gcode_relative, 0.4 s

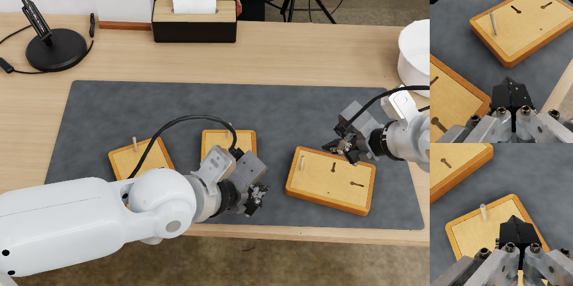R 649 -191 89, 47 47 -75, 72 -70 2, 0. L 560 -73 70, 49 -59 -64, -77 -64 0, 0. Camera 78 17 841, 61 2 -79, 3 -100 0

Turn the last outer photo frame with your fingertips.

T1 G91 G1 X12.8 Y-44.6 Z-14.7 A-4.1 B4.3 C12.5 S0.0
T2 G91 G1 X-0.4 Y-26.6 Z-6.4
